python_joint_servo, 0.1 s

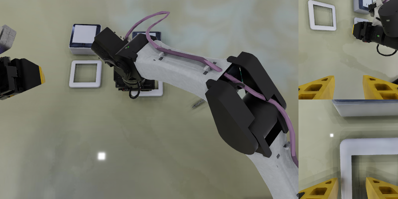R joints 47 135 106 -49 15 47, 372 28 16, 33 -2 -94, -3 -100 1, 31. L joints 3 72 66 -60 35 -8, 275 227 209, 35 -57 -75, -6 -81 59, 32. Camera -22 4 730, 43 -1 -90, -3 -100 0
right.servo_j([0.820, 2.352, 1.853, -0.851, 0.256, 0.817])
right.gripper.move(0.031)
left.servo_j([0.047, 1.261, 1.143, -1.052, 0.618, -0.143])
left.gripper.move(0.032)

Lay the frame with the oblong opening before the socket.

right.gripper.move(0.032)
left.gripper.move(0.036)
